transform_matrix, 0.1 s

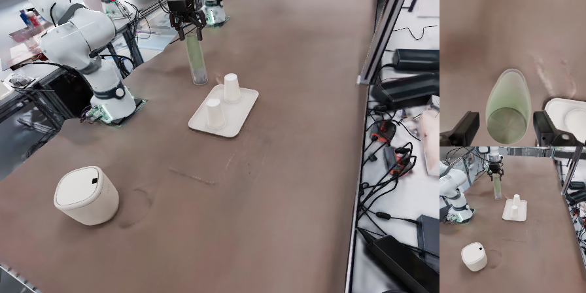R 249 322 212, -1 -2 -100, 99 17 -1, 63. Camera 841 -537 651, -36 56 -75, 90 41 -12
matrix: -0.168 0.986 -0.006 0.249 0.986 0.168 -0.019 0.322 -0.017 -0.009 -1.000 0.212; gripper: 0.063

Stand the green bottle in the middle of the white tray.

matrix: -0.173 0.985 -0.001 0.250 0.985 0.173 0.000 0.325 0.000 -0.001 -1.000 0.210
